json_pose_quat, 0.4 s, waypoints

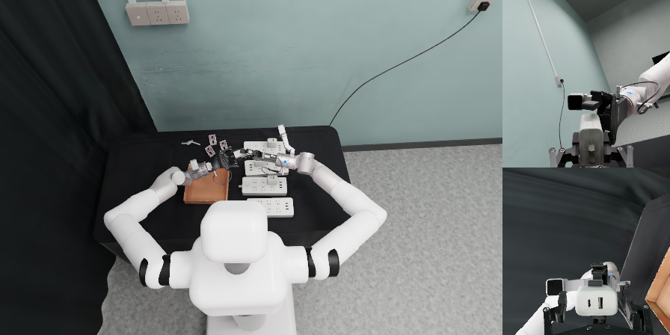R 482 -30 283, 23 97 5, 35 -3 -94, 69. L 479 1 276, 19 -92 33, -90 -30 -32, 27. Camera -197 -34 1317, 51 -2 -86, -5 -100 -1
{"right": {"position": [0.482, -0.030, 0.283], "rotation": [0.695, -0.686, -0.039, -0.210], "gripper": 0.069}, "left": {"position": [0.479, 0.001, 0.276], "rotation": [0.399, 0.380, -0.435, 0.712], "gripper": 0.027}}

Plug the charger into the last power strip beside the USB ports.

{"right": {"position": [0.482, -0.030, 0.282], "rotation": [0.694, -0.688, -0.041, -0.208], "gripper": 0.017}, "left": {"rotation": [0.399, 0.380, -0.436, 0.712], "gripper": 0.000}}
